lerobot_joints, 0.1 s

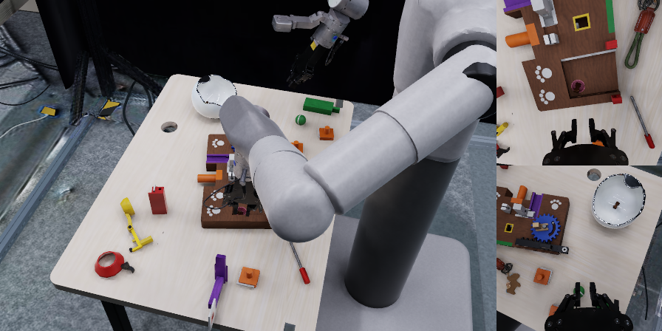R joints 22 80 -67 -125 79 25 -25, 315 -258 152, 46 21 -86, 41 -91 -1, 16. L joints -65 44 100 -102 -24 58 -34, 353 157 88, 9 -4 -100, -99 -8 -9, 20. Camera 167 853 984, 17 -67 -72, -97 -24 0
{"right_j1.pos": 22.2, "right_j2.pos": 80.2, "right_j3.pos": -66.5, "right_j4.pos": -124.7, "right_j5.pos": 79.4, "right_j6.pos": 25.3, "right_j7.pos": -24.8, "right_grip.pos": 22, "left_j1.pos": -65.4, "left_j2.pos": 43.9, "left_j3.pos": 100.5, "left_j4.pos": -101.7, "left_j5.pos": -23.7, "left_j6.pos": 58.5, "left_j7.pos": -33.9, "left_grip.pos": 29}

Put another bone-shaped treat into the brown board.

{"right_j1.pos": 20.8, "right_j2.pos": 85.4, "right_j3.pos": -66.8, "right_j4.pos": -123.9, "right_j5.pos": 81.3, "right_j6.pos": 21.2, "right_j7.pos": -22.8, "right_grip.pos": 20, "left_j1.pos": -69.8, "left_j2.pos": 38.1, "left_j3.pos": 106.6, "left_j4.pos": -97.4, "left_j5.pos": -23.7, "left_j6.pos": 56.1, "left_j7.pos": -36.3, "left_grip.pos": 27}
